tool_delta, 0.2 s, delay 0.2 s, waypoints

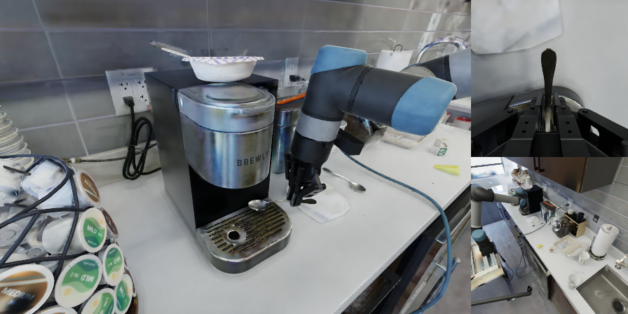R 133 323 402, -12 99 2, 26 5 -96, 11. Camera 411, 0 48 87, 100 0 0

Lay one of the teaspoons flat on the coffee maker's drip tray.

R477512492504500525490
